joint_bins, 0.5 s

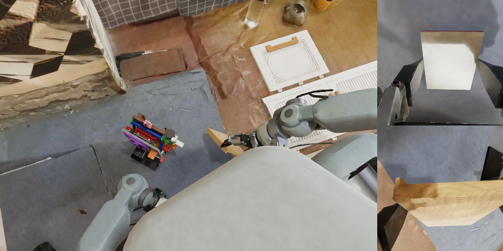R joints -65 8 -29 115 -42 10 -12, 199 -226 179, 18 50 -85, 58 64 50, 95. L joints 49 -56 36 -89 -128 10 -67, 178 98 17, -21 -10 -97, 48 -88 -1, 59. Camera 98 18 1202, 25 -15 -96, -52 -85 0

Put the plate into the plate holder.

116 138 147 122 161 142 118 209 121 144 129 90 113 113 107 120
